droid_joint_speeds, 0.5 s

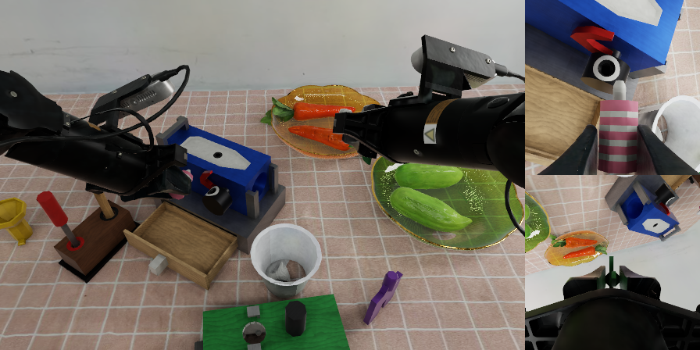R joints 31 80 -61 -13 22 42, 367 -92 237, 73 35 -59, -15 92 35, 17. L joints -8 87 -64 -37 48 14, 348 140 171, 35 -49 -80, -15 -87 47, 19. Camera 13 19 529, 70 1 -71, -1 -100 -3

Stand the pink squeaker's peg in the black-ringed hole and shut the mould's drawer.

[0.00, 0.00, 0.00, 0.00, 0.00, 0.00, 1.00, 0.02, 0.05, -0.09, -0.12, 0.01, -0.62, 1.00]
